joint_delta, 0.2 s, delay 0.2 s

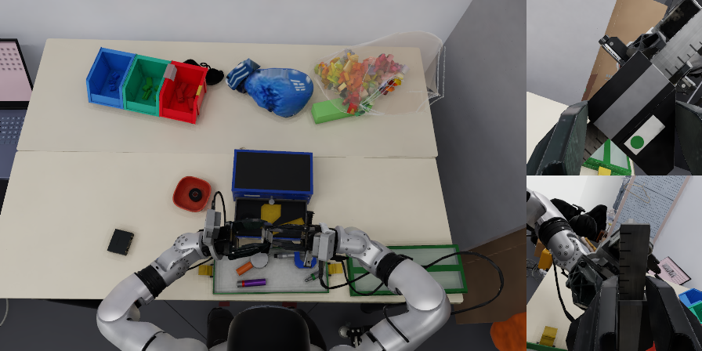R joints -89 -73 106 -9 72 -56 29, 246 -7 249, 2 99 12, 92 -7 40, 16. L joints -46 64 -54 -12 -93 -10 -46, 257 13 211, 15 -95 28, -93 -4 36, 50. Camera 63 20 1018, 37 0 -93, 3 -100 2

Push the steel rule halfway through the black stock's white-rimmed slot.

R502496500499499501502515 L500499501502501500498457
